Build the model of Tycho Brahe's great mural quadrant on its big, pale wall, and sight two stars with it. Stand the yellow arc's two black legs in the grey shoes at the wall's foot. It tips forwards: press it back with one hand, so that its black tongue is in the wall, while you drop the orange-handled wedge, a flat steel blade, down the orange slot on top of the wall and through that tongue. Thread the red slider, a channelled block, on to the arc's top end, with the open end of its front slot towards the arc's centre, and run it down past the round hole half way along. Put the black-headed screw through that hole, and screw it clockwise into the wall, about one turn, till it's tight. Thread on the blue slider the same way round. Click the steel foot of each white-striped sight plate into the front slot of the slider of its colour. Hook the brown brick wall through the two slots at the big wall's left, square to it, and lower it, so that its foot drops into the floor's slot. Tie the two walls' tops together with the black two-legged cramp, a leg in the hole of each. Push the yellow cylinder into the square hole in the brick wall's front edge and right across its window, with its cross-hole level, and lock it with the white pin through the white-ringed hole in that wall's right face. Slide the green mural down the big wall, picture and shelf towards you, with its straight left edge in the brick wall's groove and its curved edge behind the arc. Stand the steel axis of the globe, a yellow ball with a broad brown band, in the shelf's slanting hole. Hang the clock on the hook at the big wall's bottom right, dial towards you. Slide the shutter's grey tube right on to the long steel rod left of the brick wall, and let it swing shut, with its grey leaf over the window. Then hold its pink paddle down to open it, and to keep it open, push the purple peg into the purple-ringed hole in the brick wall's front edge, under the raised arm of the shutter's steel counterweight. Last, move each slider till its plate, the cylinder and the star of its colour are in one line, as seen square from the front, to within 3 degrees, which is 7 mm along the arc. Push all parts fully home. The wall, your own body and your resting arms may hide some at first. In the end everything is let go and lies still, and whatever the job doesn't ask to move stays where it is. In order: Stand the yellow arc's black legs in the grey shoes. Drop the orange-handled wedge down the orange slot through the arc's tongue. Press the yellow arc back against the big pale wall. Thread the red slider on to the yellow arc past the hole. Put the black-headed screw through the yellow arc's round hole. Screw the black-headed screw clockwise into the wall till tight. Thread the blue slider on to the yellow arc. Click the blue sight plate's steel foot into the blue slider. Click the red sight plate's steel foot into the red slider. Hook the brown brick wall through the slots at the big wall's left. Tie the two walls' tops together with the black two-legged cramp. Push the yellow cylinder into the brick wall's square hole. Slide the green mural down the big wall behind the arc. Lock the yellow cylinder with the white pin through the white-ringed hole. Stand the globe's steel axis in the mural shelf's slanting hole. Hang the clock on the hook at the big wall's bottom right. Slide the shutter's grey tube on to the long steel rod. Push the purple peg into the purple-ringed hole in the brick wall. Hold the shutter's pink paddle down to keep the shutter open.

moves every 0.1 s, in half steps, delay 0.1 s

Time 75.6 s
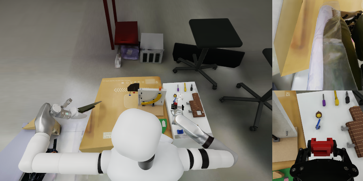C556 R573779407515560578599494486043e621744303 L400788383547586521583449523071e379706293

R449470523528492489490e463546497
R456482514519494495490e462546491
R456488512518494496490
R452470525529492491490
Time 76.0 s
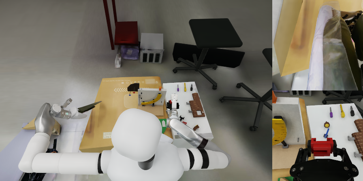C556 R565773411515545588599489489043e614751302 L400788383547586521583449523071e379706293

R459482515519492495490e463536488
R459482517519492493490e457540482
R451474523527492492490
R461484515518494496490
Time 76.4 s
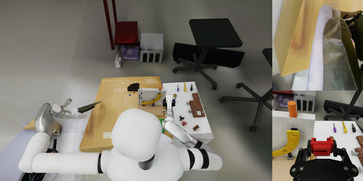C556 R556768416511526596599485493043e608757301 L400788383547586521583449523071e379706293

R461484515519494495490
R455470523527492492490e458528496
R457482516519494493490e459528492
R471490513514496497490
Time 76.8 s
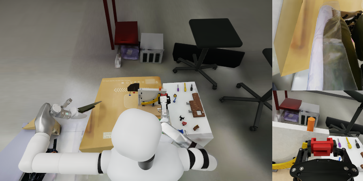C556 R548764419508512599598481495043e601761301 L400788383547586521583449523071e379706293

R472488517516494496490
R474492516513496495490
R475492514511496496490
R485498512508498499490e478512498
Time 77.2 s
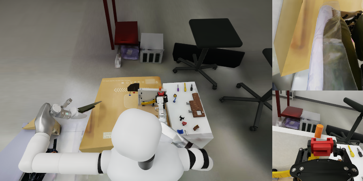C556 R543762422505502600597478496043e597764301 L400788383547586521583449523071e379706293

R493506509e480510492
R498510507
R498508507
R499508509
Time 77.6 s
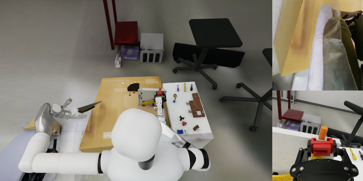C556 R542764424505500600597478496043e594765301 L400788383547586521583449523071e379706293

R499508509
R499504509502500499490
R500498504
R499496503
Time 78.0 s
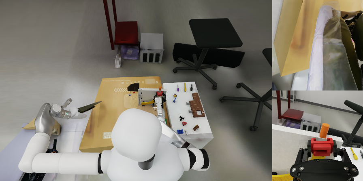C556 R542765425505500600597478495043e593766301 L400788383547586521583449523071e379706293

R499496503
R499494503
R499494503
R499494503
R499496503
R498496501
hold
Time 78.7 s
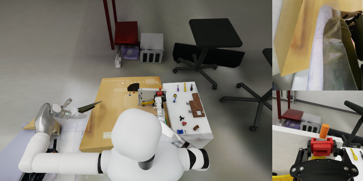C556 R542765425505500600597478495043e593766302 L400788383547586521583449523071e379706293

hold
R500500500499500503490
R499504498498500505490
R499508498499500509490
R501512497500500511490
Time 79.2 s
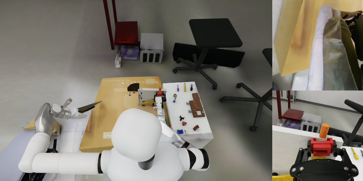C556 R542765425505500600598481496043e593766301 L400788383547586521583449523071e379706293

R504518499500500511490
R504520499500500511490
R504522499499500513490
R504522499499502515490
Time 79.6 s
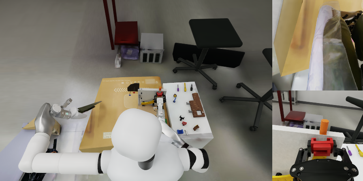C556 R542769425504501600599490496043e590767298 L400788383547586521583449523071e379706293

R504526499501502519490
R500532500500500523490
R500538500498500524490
R499542498499500526490
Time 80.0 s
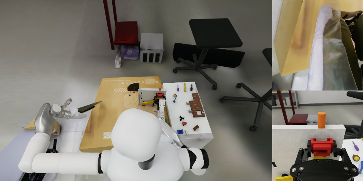C556 R543773425504500600600505496043e586769295 L400788383547586521583449523071e379706293

R497542499499500526490
R495542498497500527490
R493540498497500527490
R493538498499502526490
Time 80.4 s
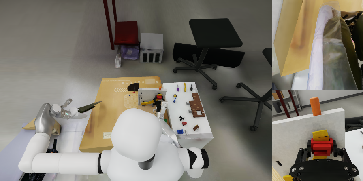C556 R542780425504500600597524496043e580771292 L400788383547586521583449523071e379706293

R491538499500502528490
R487538500500500528490
R487536499499500526490
R485536499499500526490
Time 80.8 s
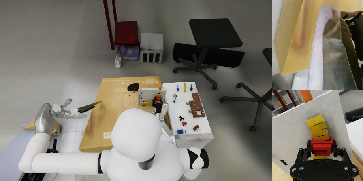C556 R539787425504500600591542496043e574772290 L400788383547586521583449523071e379706293

R483534500499500526490
R481534501499500526490e488502509
R481530501502500527490e492500514
R478530500501500525490
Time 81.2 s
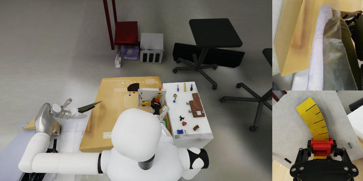C556 R536792425504500600580559497043e569772291 L400788383547586521583449523071e379706293

R477530500498500524490
R475528501499500526490
R477522502501500525490e494500517
R482518503500500522490e503500520
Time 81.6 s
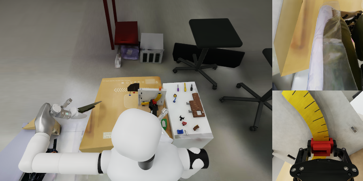C556 R532798425505500600567574497043e566772293 L400788383547586521583449523071e379706293

R484516502500498513490
R490510502500498506490
R490510502498500507490
R489510500499500509490e508500516
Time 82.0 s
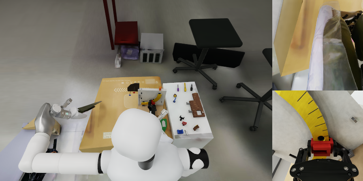C556 R529800426504500600562578497043e566772295 L400788383547586521583449523071e379706293

R487510500500500511490e511498519
R487508500500498506490
R489508500500498506490
R492508501500498506490
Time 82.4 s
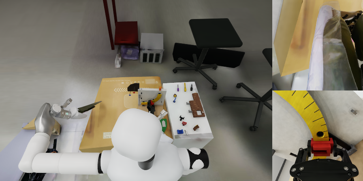C556 R528801426504500600556583498043e566772297 L400788383547586521583449523071e379706293

R494506500
Re508500510
Re510500509
hold
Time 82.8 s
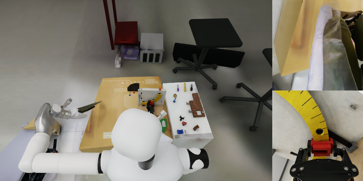C556 R527802426503500600555584498043e566772298 L400788383547586521583449523071e379706293

hold
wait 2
R500500500500500500515
R500500500500500500515
R500500500500500500513
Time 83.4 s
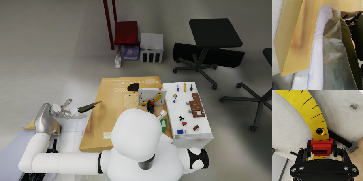C556 R527802426503500600555583498053e567772299 L400788383547586521583449523071e379706293

hold
hold
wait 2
R500500477
R499498451
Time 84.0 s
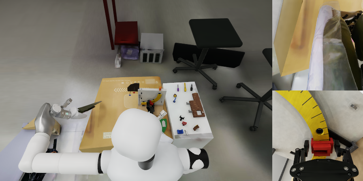C556 R527801425504500600555584498056e568772296 L400788383547586521583449523071e379706293

R511498443496500500500
R523492449491500499500
R545480466487500500500e556492460
R563476481483502500500e562488466
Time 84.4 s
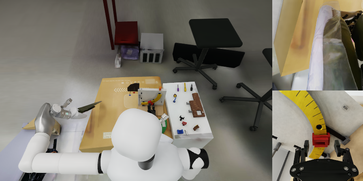C556 R531800415504507600555583492056e574772289 L400788383547586521583449523071e379706293

R546478491489500498500
R546482498490500495500
R558484502485500493500
R573480513484498491500
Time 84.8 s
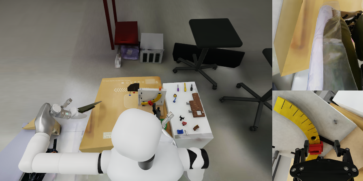C556 R541796415504517598558580484056e584769286 L400788383547586521583449523071e379706293

R573484519485496489500
R562486517489496487500
R558486523491496486500
R562490530488494485500
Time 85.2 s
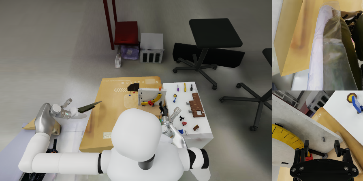C556 R553795418502528596565573477056e593766287 L400788383547586521583449523071e379706293

R573488535487494483500
R550486524493498488500
R548488525493498488500
R554496529488494485500
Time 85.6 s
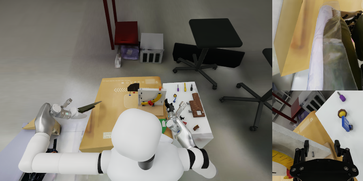C556 R564795423502536593572564474056e602762293 L400788383547586521583449523071e379706293

R564490534490494485500
R564492534489494483500
R566496535489494481500
R565494536491494482500e527474533
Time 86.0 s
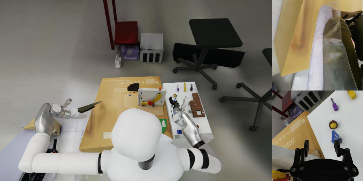C556 R577794430502544590580552472056e609756299 L400788383547586521583449523071e379706293

R563498536489494481500
R565500538489496481500
R560496535491496482500
R556502535491494482500
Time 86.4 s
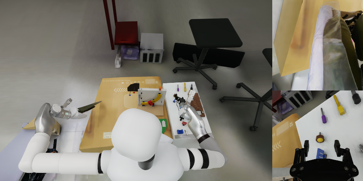C556 R589795436505551586587540472056e614751306 L400788383547586521583449523071e379706293

R560504540490494480500
R553502534492498484500
R551504534493498486490
R553510538491496482490
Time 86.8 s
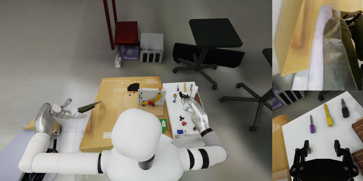C556 R599796443508556582592527473053e615746313 L400788383547586521583449523071e379706293

R546506532494498485493
R542508533494498485492
R545516534494496483493
R541512536494498485495
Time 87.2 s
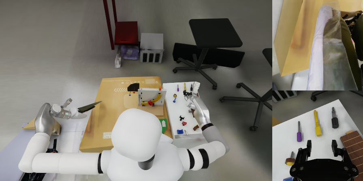C556 R610799450513559580595514474041e615744320 L400788383547586521583449523071e379706293

R520508520497500493500
R513506517498498494492
R515508518495496491493
R520506518496498491495
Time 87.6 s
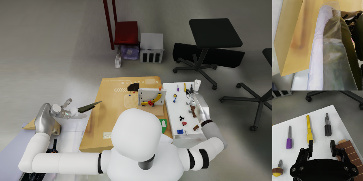C556 R615800454517560578596507474034e613743325 L400788383547586521583449523071e379706293

R513504517498498494500
R509508512499498496500
R506504511499500496500
R504504509
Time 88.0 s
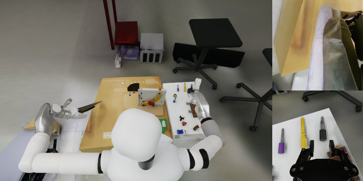C556 R618801456519561577597503474033e611742328 L400788383547586521583449523071e379706293

R504502509499498496500
R505504509
R505504507499498496500
R500504504
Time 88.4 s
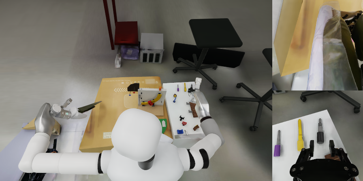C556 R620802458520561577597500475033e610741330 L400788383547586521583449523071e379706293

R495502504
R494502502
R494500502
R494500502
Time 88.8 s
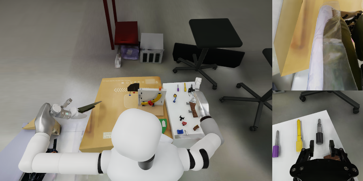C556 R620802458520561577597500475033e610741330 L400788383547586521583449523071e379706293

R494500502
hold
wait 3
R502516510
R504528518
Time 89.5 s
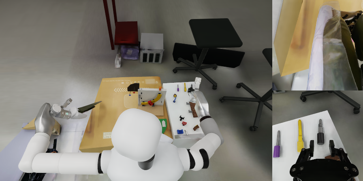C556 R620803459519561577597500476033e609741332 L400788383547586521583449523071e379706293

R501524515
R501518515501502502500
R503516514
R502514510
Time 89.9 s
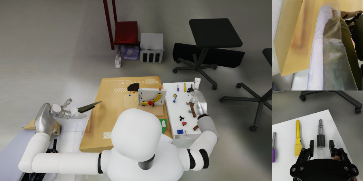C556 R621808462519561577597501475033e604742335 L400788383547586521583449523071e379706293

R499512509
R501508508
R500508506
R502506506
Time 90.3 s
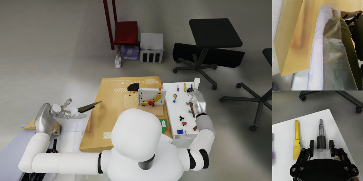C556 R621810463520561577597501475033e601742338 L400788383547586521583449523071e379706293

R500508506
R501508508
R500504504
hold
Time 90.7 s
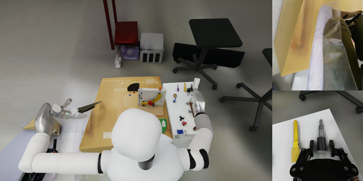C556 R621811464519561577597501475033e600742340 L400788383547586521583449523071e379706293

R500498500500502500467
R502500499500502500467
R500500500500500500479
R500500500500500500482
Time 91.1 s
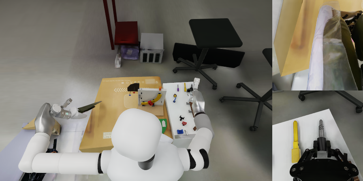C556 R621811464520561577597501474019e600741339 L400788383547586521583449523071e379706293

R500500500500500500482
R500500500500500500482
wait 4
R507472497
R514446493500502500490
R500446472504504499490
R477464451503506497490
